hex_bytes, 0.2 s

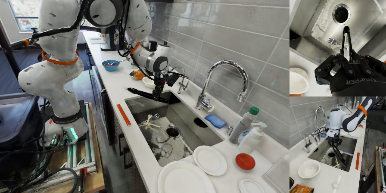R 110 545 778, -2 100 -1, -48 -2 -88, 33. Camera 787, 3 57 82, 100 -5 0

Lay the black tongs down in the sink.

8E985885C800800800FFF
